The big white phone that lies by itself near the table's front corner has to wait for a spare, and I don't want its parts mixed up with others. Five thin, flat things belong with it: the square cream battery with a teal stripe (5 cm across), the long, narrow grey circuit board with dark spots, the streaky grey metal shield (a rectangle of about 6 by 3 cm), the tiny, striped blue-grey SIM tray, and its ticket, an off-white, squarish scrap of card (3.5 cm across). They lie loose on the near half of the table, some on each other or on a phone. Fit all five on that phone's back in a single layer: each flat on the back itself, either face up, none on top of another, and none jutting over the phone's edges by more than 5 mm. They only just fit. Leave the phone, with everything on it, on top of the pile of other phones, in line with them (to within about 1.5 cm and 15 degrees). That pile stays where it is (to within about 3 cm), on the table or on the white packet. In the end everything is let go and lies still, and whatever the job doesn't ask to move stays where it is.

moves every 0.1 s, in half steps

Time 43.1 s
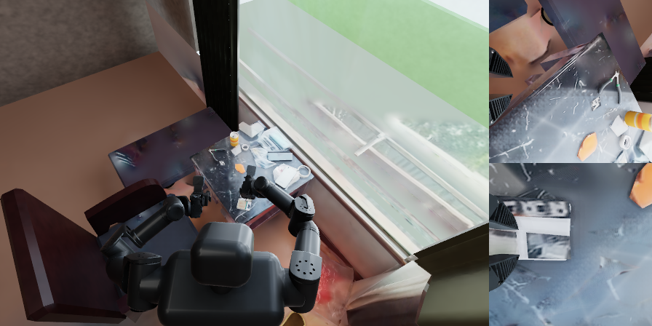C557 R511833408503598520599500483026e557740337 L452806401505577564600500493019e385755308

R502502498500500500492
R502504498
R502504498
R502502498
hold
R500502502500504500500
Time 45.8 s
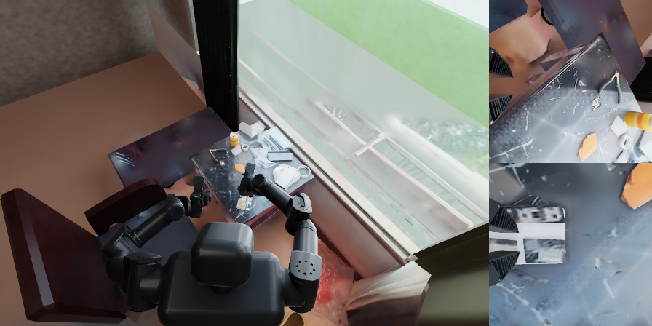C557 R509831409505598519598500479021e554739338 L452806401505577564600500493019e385755308

R494490502524500496540
R485508491530498496540
R487512489534498494540
R489510487520498497532
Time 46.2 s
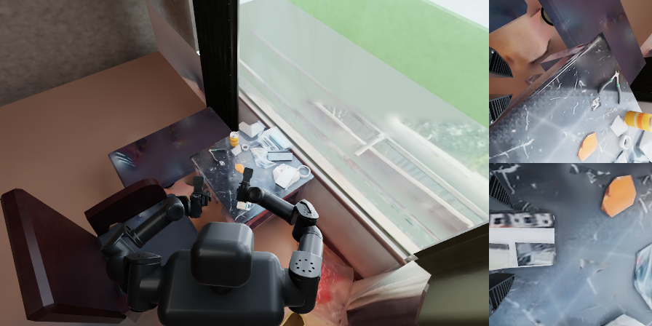C557 R508830411509591541598500479076e561745333 L452806401505577564600500493019e385755308

R491512487508498499521
R498510500510500497509
R498516496510500497500
R495518492510500497500
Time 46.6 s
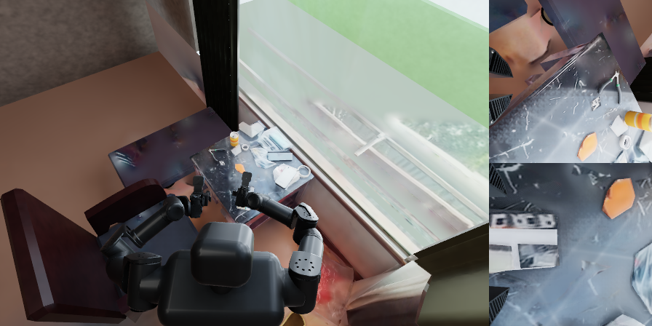C557 R507832411510587548598500479092e562747331 L452806401505577564600500493019e385755308

R496510494
R496506494
hold
hold
R498508498
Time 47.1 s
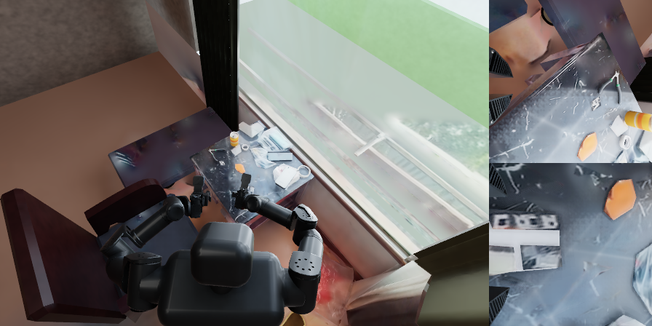C557 R507833410511586549598500479092e562748330 L452806401505577564600500493019e385755308

R498516498
R500520496
R502518498
R502516498
